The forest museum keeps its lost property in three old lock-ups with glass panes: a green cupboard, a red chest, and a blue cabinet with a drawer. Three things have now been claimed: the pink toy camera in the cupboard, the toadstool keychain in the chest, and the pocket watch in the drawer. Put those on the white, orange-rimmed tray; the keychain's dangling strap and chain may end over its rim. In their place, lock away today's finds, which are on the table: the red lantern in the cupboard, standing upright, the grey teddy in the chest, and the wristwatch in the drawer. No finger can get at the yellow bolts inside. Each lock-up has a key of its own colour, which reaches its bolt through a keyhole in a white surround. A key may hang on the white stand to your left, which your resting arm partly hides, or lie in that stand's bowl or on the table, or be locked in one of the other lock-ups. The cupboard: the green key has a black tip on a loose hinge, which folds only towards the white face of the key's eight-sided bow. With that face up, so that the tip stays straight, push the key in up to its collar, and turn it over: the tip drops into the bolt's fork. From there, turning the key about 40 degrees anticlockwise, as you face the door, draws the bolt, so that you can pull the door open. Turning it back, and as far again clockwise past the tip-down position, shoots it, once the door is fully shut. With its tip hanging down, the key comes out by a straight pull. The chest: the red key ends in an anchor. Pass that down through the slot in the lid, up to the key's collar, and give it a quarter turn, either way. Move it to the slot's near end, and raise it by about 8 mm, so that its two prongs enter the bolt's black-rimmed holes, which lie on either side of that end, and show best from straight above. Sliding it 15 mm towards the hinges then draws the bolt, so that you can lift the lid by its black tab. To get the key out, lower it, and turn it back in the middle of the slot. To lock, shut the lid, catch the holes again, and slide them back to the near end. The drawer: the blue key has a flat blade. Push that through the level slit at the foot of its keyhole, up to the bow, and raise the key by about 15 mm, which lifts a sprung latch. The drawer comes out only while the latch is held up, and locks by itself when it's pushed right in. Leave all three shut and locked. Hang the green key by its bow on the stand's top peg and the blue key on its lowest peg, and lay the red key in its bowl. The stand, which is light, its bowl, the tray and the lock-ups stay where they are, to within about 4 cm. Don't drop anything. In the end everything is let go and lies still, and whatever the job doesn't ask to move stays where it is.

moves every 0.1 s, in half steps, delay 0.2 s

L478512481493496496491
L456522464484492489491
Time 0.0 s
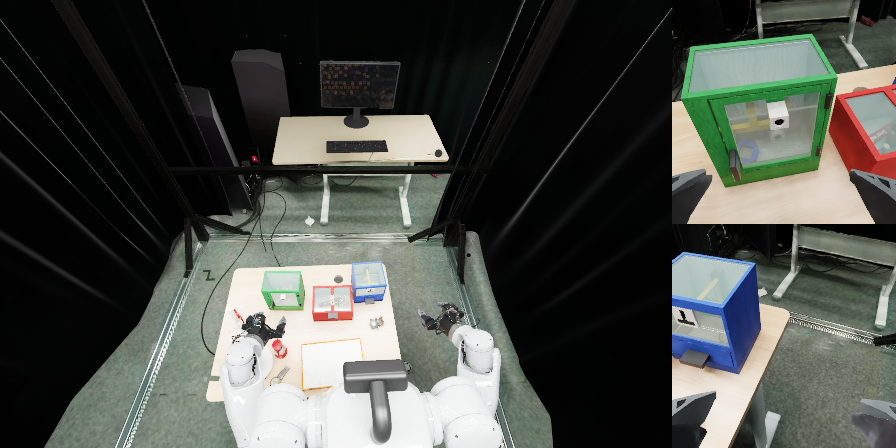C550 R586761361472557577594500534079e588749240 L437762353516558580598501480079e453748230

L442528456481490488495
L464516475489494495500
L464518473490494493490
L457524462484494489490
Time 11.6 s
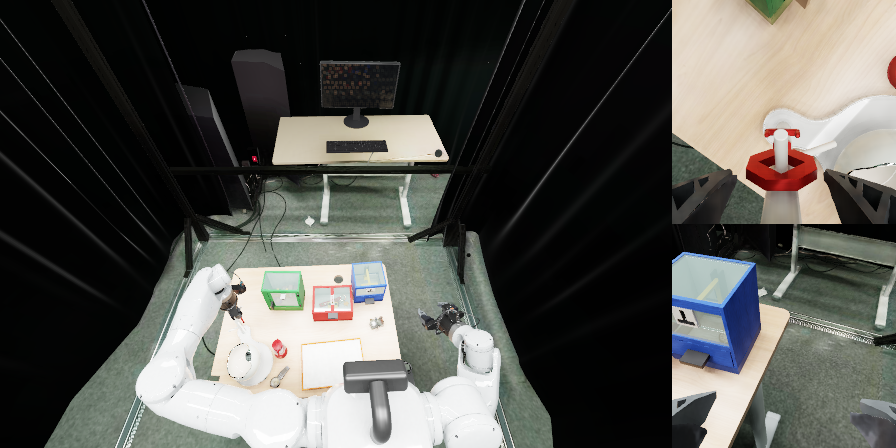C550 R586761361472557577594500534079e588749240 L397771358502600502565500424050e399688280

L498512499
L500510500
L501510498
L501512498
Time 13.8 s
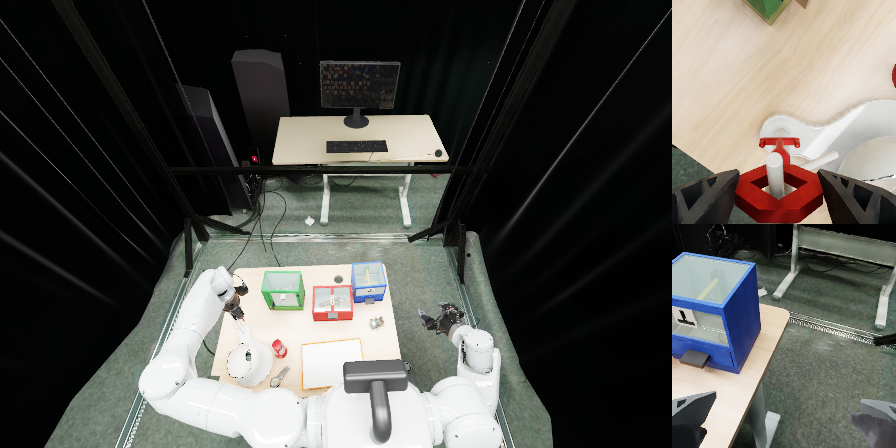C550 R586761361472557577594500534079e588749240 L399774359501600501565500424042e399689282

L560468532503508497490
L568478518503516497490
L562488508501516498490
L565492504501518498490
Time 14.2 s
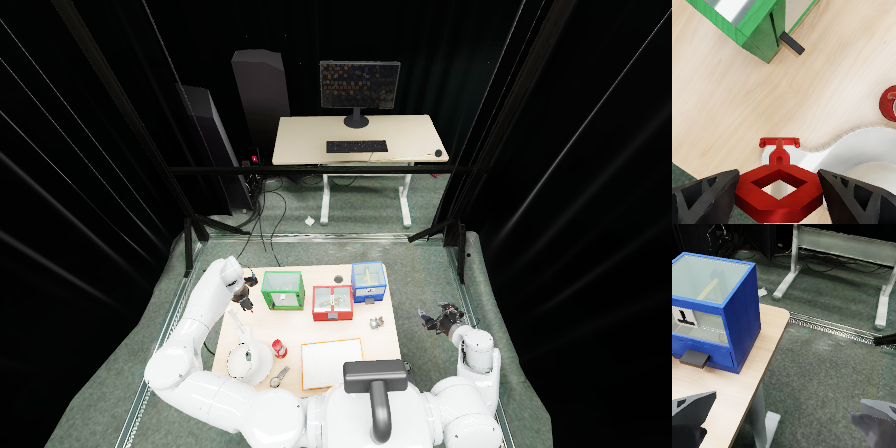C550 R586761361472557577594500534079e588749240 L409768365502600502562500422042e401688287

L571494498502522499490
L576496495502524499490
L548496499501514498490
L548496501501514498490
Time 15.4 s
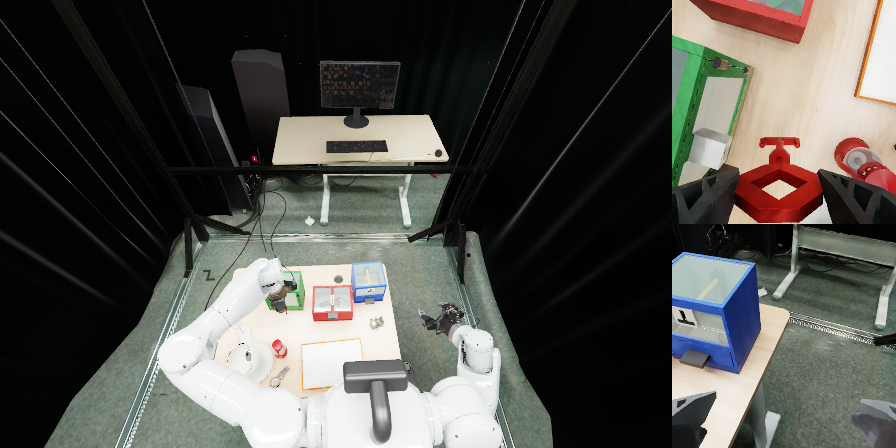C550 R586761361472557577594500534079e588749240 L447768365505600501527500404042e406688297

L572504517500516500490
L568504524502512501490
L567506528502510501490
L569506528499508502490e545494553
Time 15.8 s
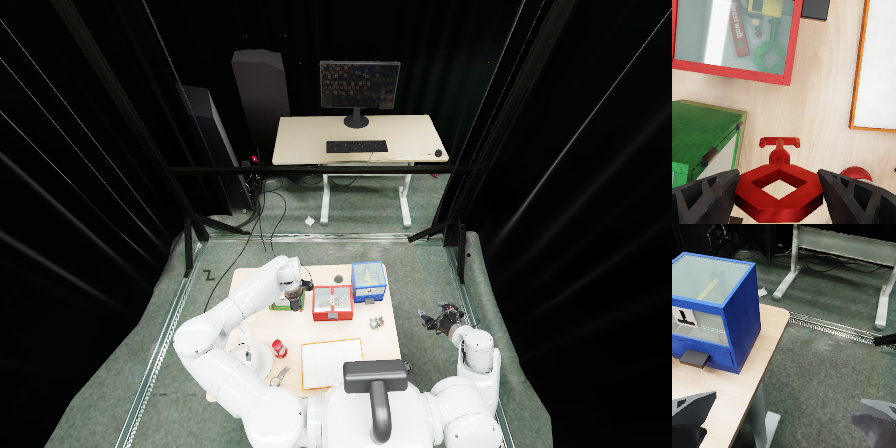C550 R586761361472557577594500534079e588749240 L460769368505600501518500402042e411688305

L541502516e530490534
L536502521501504502490
L549506531501506502490
L566508532499508502490
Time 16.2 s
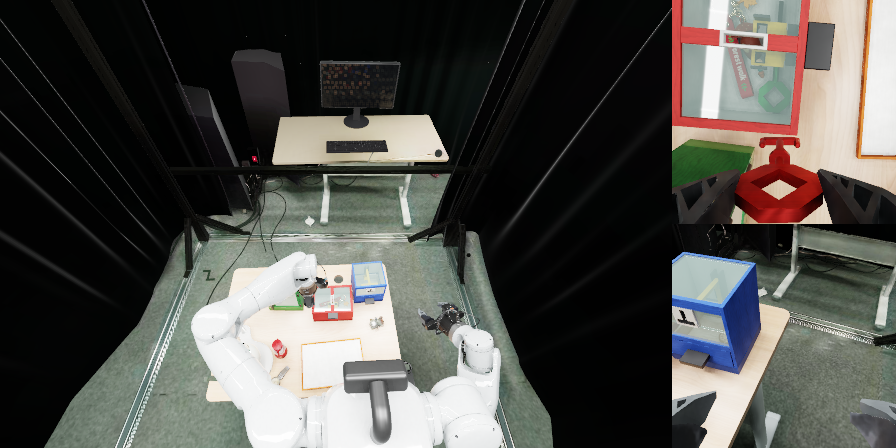C550 R586761361472557577594500534079e588749240 L471770372504600501512500401042e418688314

L539506522
L536506519499504502490
L543506523
L548504522500504500490
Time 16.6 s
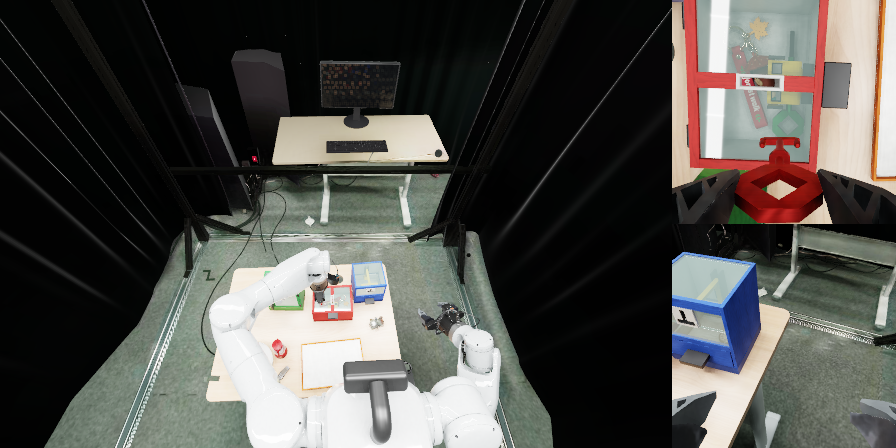C550 R586761361472557577594500534079e588749240 L481772378502600501508501400042e427689321

L534504518500504500490
L529502515
L519500507e521488512
L511506505e516490509
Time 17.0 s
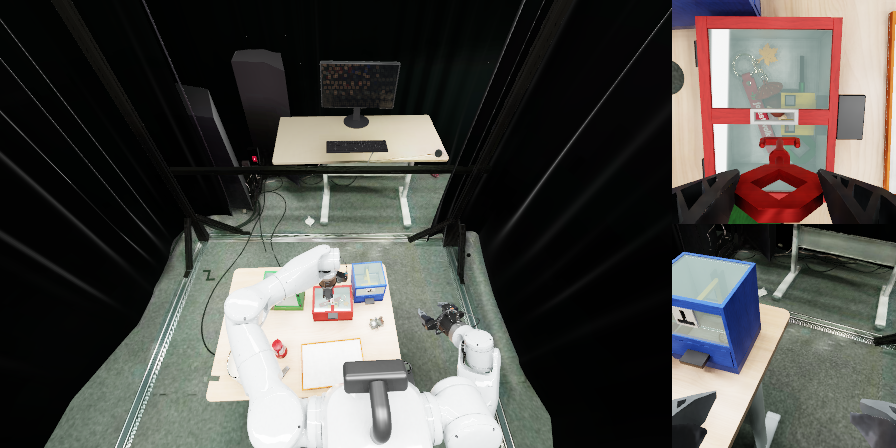C550 R586761361472557577594500534079e588749240 L489773382501600501505501400042e434690326

L502510509499502502490
L505512504
L506512502
L506510502
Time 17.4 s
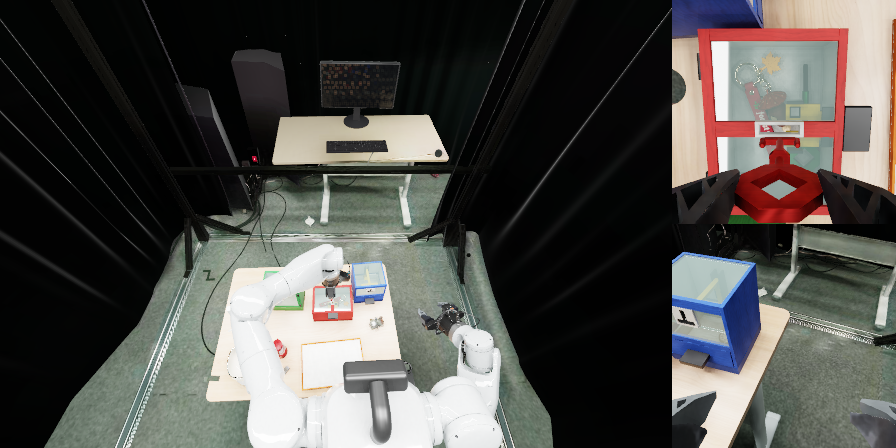C550 R586761361472557577594500534079e588749240 L491775383501600500504500400042e438689327

L505508504
L505508504
L505510504
L506506502
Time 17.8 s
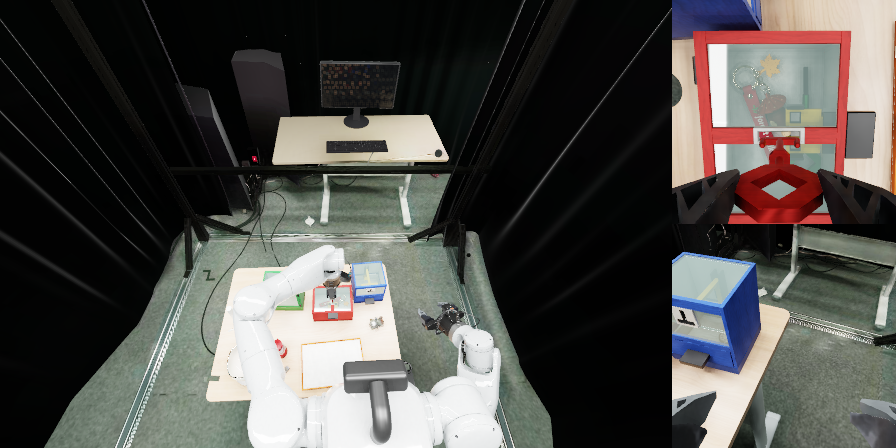C550 R586761361472557577594500534079e588749240 L492777383501600500504500400042e439690328

hold
hold
hold
hold
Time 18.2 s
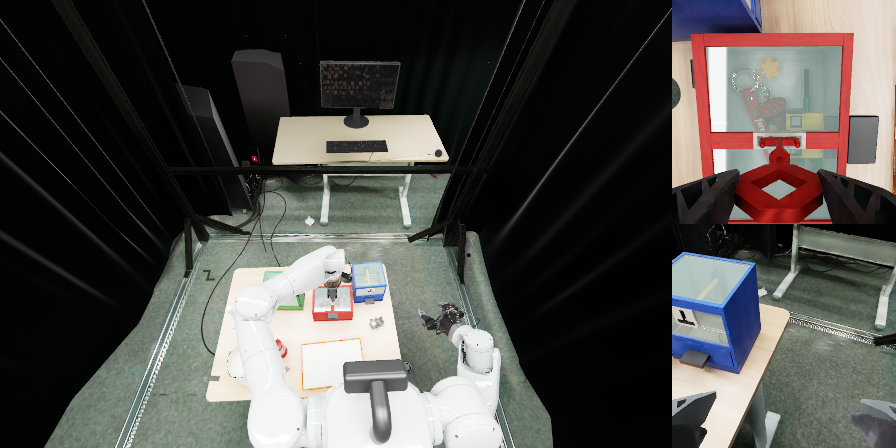C550 R586761361472557577594500534079e588749240 L492778383501600500504500400042e440691328

L499498502499498502490
L497500503498496501490
L498506501
L498510501
L501510498
L499510498
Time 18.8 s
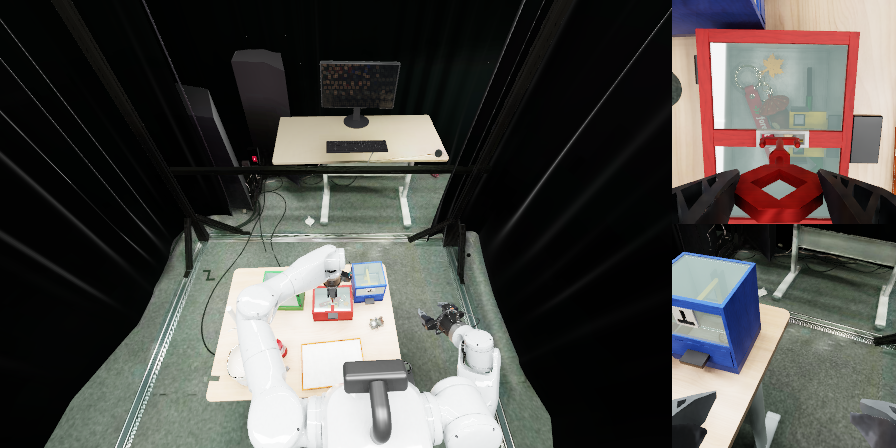C550 R586761361472557577594500534079e588749240 L492779384500600499506499400042e441691328

L501510498
L500512500
L500508500
L501504498
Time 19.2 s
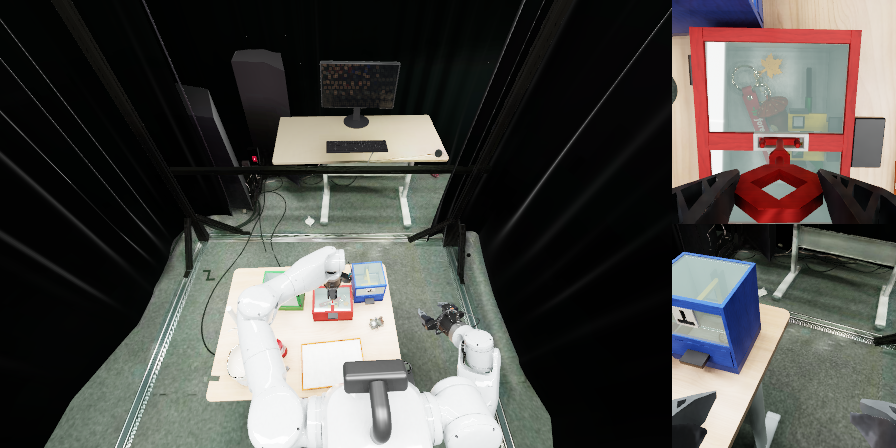C550 R586761361472557577594500534079e588749240 L492781384500600499506499400042e441692328

hold
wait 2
L500512500
L500520500
L499520498
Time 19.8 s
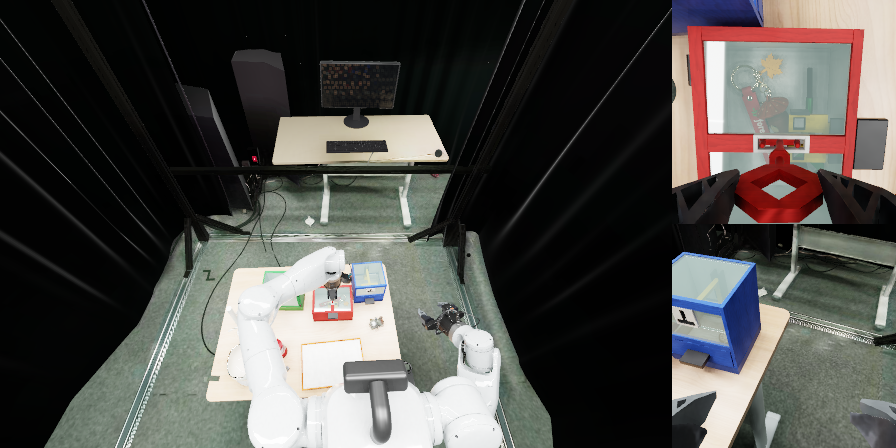C550 R586761361472557577594500534079e588749240 L492782384500600499506499400042e441693329

L498514499
L499512502
L499512502
L498512499
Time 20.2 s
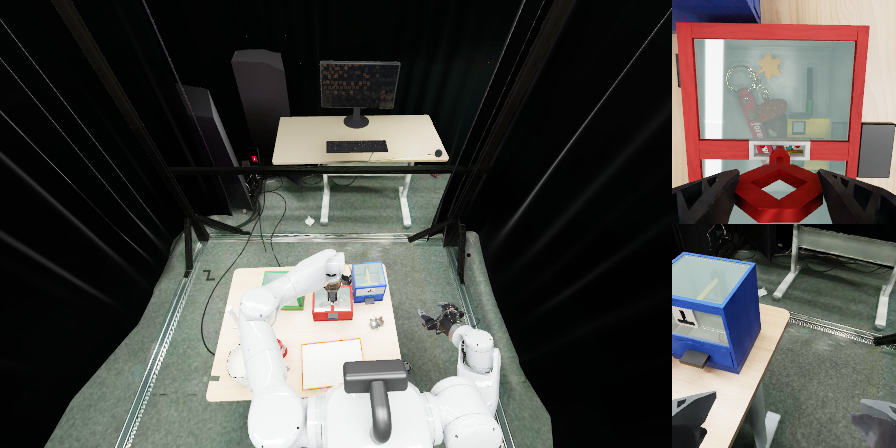C550 R586761361472557577594500534079e588749240 L492785383500600499506499400042e441695328

L498510499
L499508502
L499504502500544500490
L498500501500590500490
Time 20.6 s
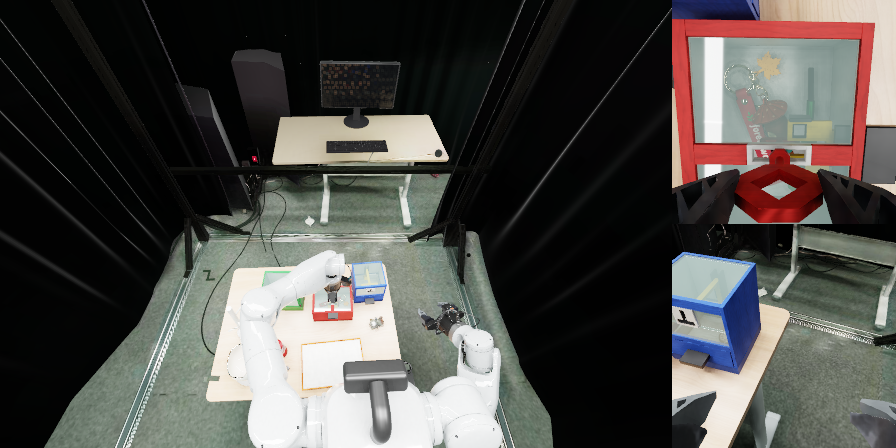C550 R586761361472557577594500534079e588749240 L492787383500600499506499400042e442695329

L496496499499602502490
L496498499499602502490
L496498499499602502490
L496498501500602500490
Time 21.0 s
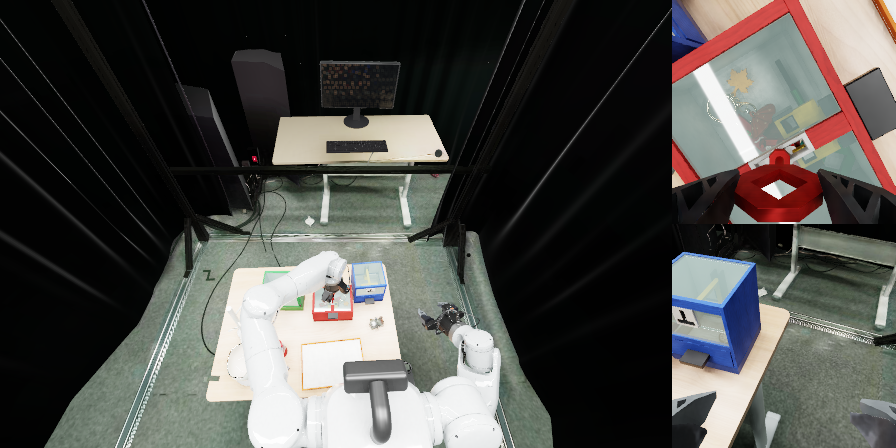C550 R586761361472557577594500534079e588749240 L492788384500600499445499416042e443692329

L498498501500602500490e494504498
L496498499501600502490e493510496
L498500499500554500490
L498500499498510499490
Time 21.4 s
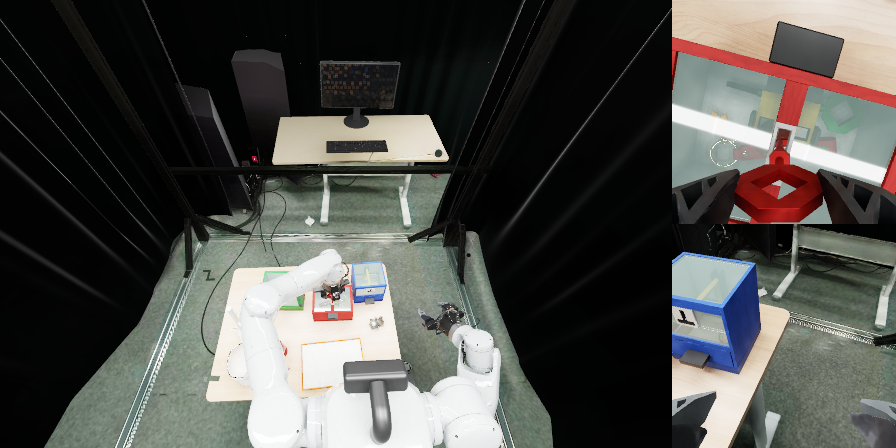C550 R586761361472557577594500534079e588749240 L492788384499600500402499480042e443691330

hold
hold
hold
hold
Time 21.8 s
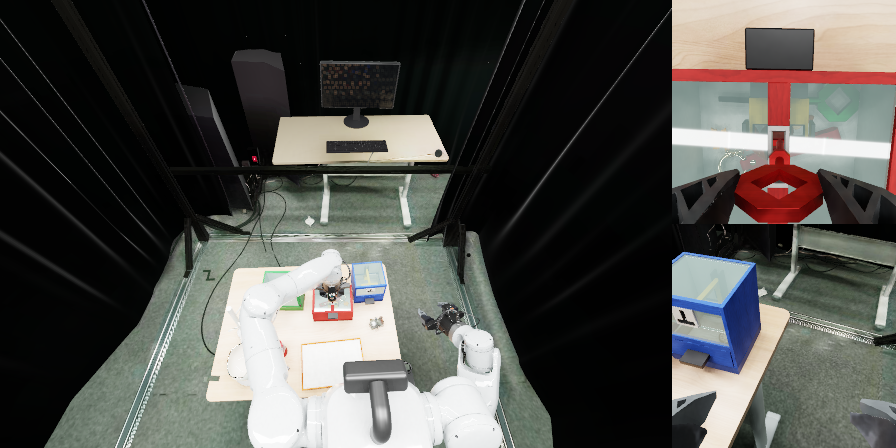C550 R586761361472557577594500534079e588749240 L492788383499600499400499494042e443691329

L500498494
L502498486
L501498482
L503498482
L501498488
L502498494
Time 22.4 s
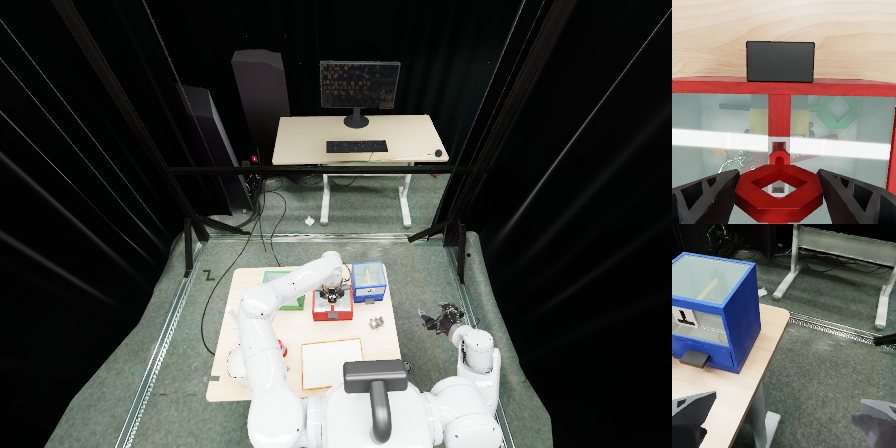C550 R586761361472557577594500534079e588749240 L492788381499600500400499494042e442691329

L500492500
L500486500
L500488506
L501494513
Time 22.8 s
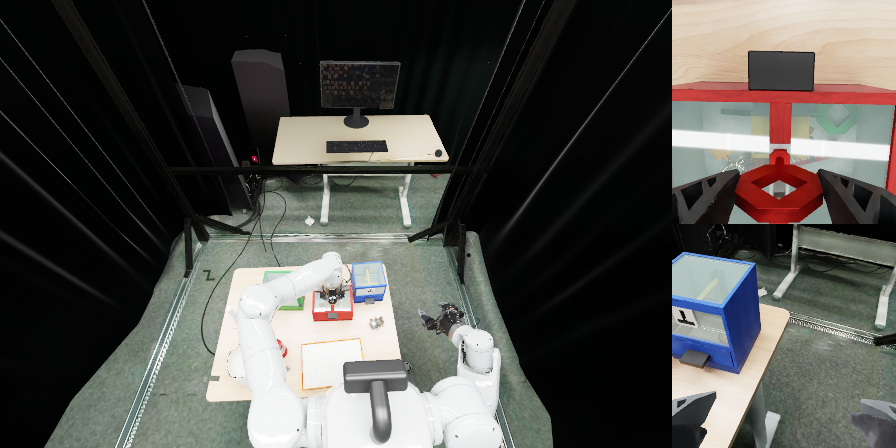C550 R586761361472557577594500534079e588749240 L492787380499600499400499494042e441691329

L500498515
L502498509
L502498509
L501498511
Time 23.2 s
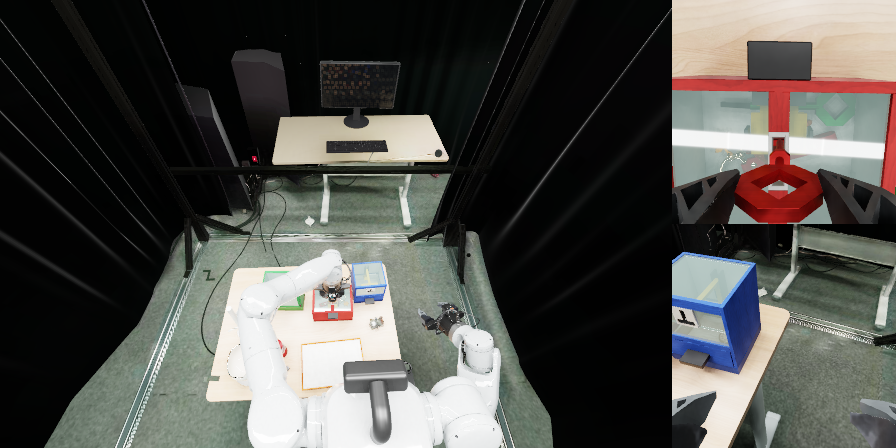C550 R586761361472557577594500534079e588749240 L492786382499600499400498494042e442690329

L501500513
L501500513
L502500509
L501498504
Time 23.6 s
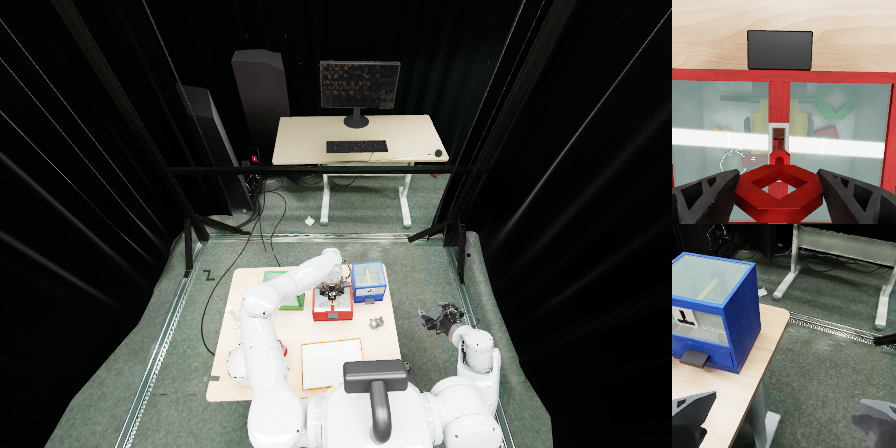C550 R586761361472557577594500534079e588749240 L492786384499600499400499494042e443691329

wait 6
L502502501
L501506498
L501508498
L499512496
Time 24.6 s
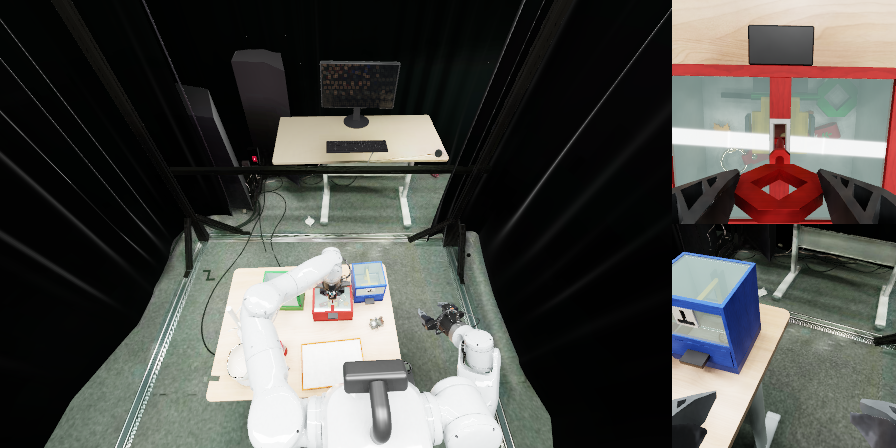C550 R586761361472557577594500534079e588749240 L492786384499600500400499494042e443691330

L499510496
L499506498
L499504496
L499502496
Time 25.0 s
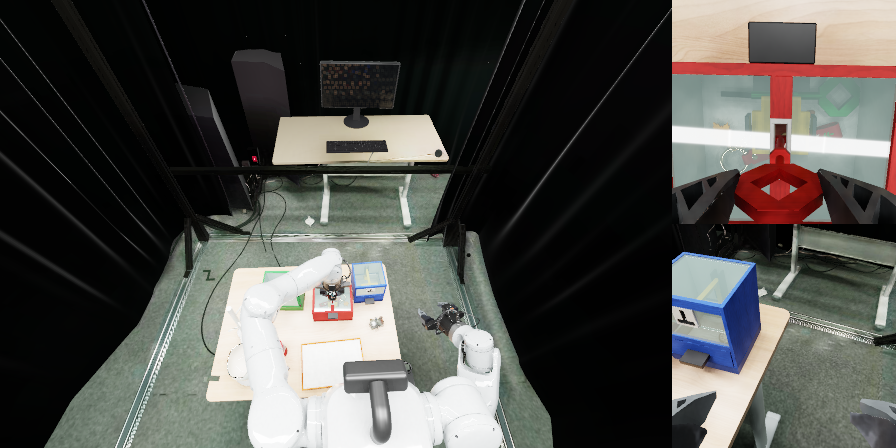C550 R586761361472557577594500534079e588749240 L492787384499600500400499494042e443691330

L499502496500456500490
L499502496500412500490
L499502496500400500490
L501502496498398499490
L502502492498400499490e495532494
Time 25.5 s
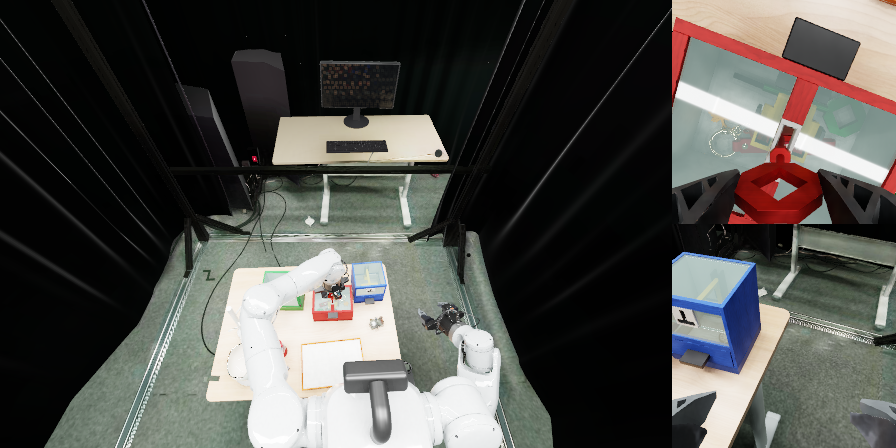C550 R586761361472557577594500534079e588749240 L492787385499600500417500444042e443693329

L504502493498400499490e494534492
L507504492497400497490
L504504493499400498490
L504504495498444499490
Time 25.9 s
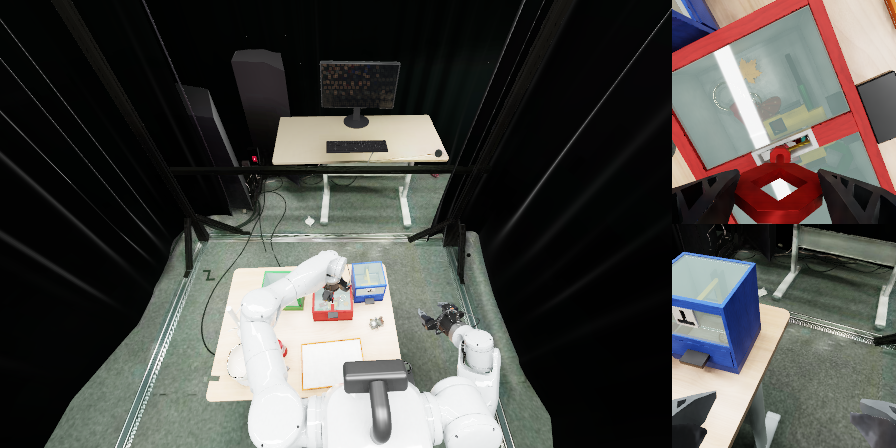C550 R586761361472557577594500534079e588749240 L492786385499600500472500404042e442697328

L505506491496488499490
L504504493
L504504493
L504504493
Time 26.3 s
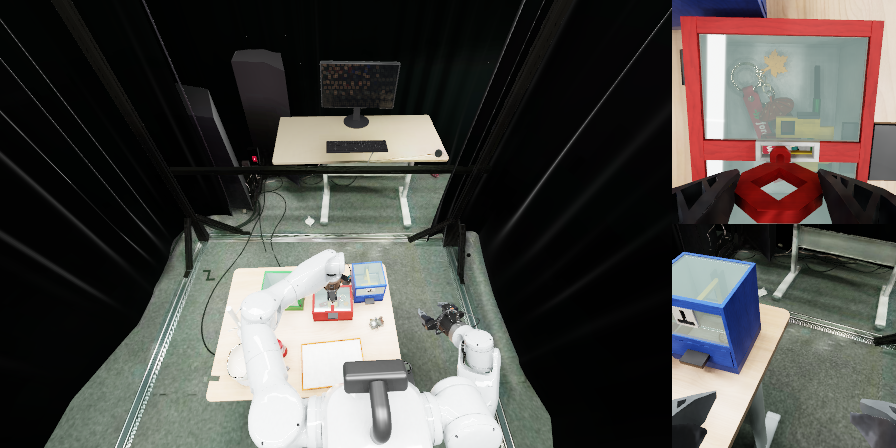C550 R586761361472557577594500534079e588749240 L492787385500600499506499400042e442700328

L504504493
L504504493
L504504493
L504504495
L504502495
L503502497
L503502497
L503502497
L503502497
L503502497
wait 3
L501498498501502502490
L501498496501502504490
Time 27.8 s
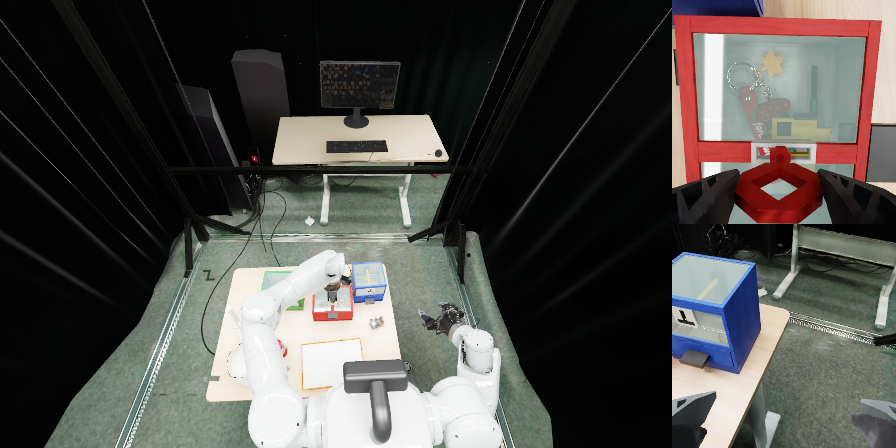C550 R586761361472557577594500534079e588749240 L492787384500600499506499400042e442700328

L501496498500500506490
L500496500500500506490
L499490502
L499482502
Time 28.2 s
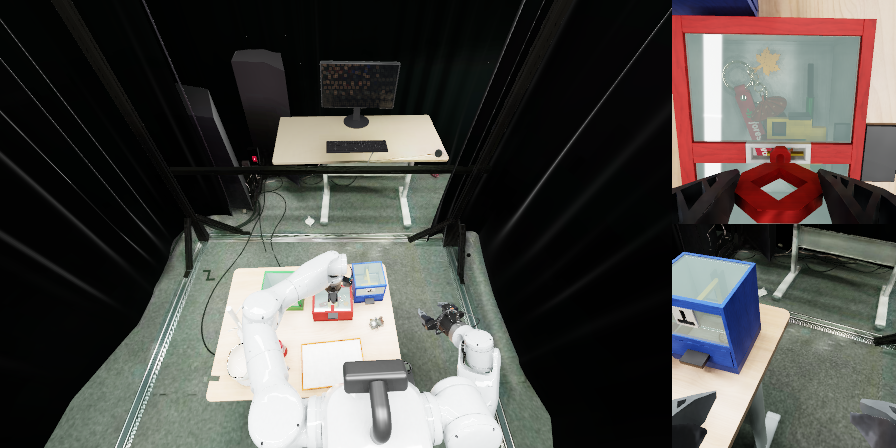C550 R586761361472557577594500534079e588749240 L492787383497600499506499400042e443700328

L499476504
L497476503
L496484505e497478503
L495492503e499484502
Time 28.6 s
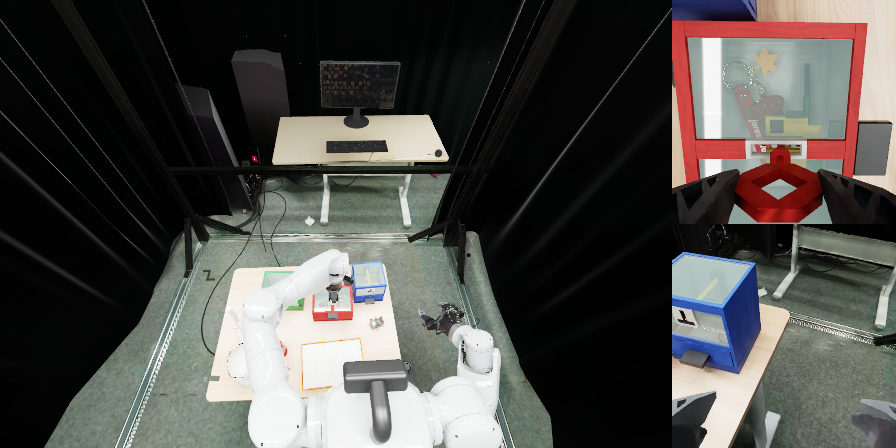C550 R586761361472557577594500534079e588749240 L492784383496600498505499400042e443698329

L495496503
L497498503
L495498503
L495498503
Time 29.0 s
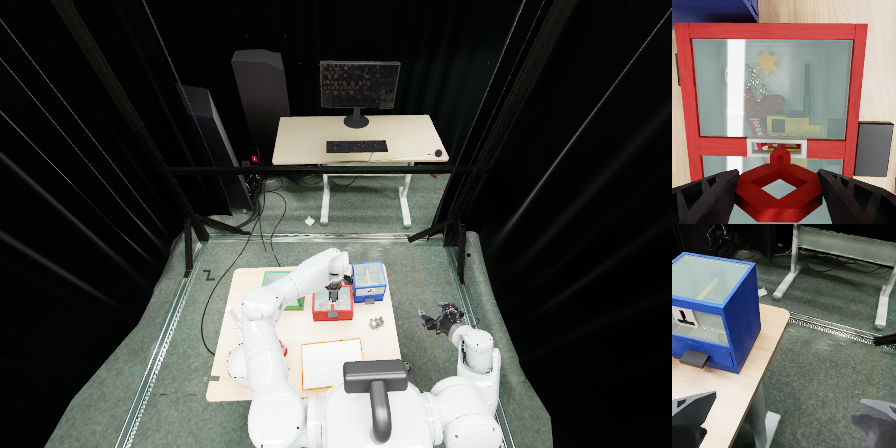C550 R586761361472557577594500534079e588749240 L492783383496600499505499400042e443696329

L495498503
L495498503
L495498503
L497498503
L497500503
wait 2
L496488501
L494478500
L496458501
L498446501
L499464504
